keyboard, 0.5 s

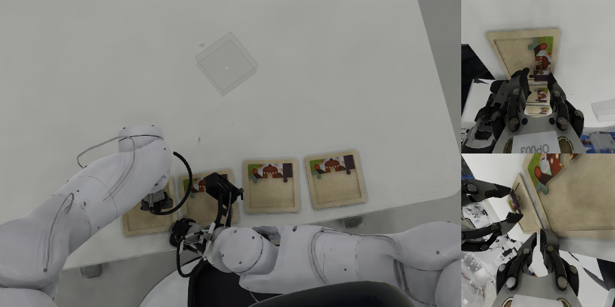R -112 1376 192, -63 71 32, 63 71 -32, 6. L -145 1365 264, 0 100 -3, -11 3 99, 34. Camera 1392, 0 97 24, 100 0 0

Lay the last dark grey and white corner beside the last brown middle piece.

L> d3 f7 q1 x2
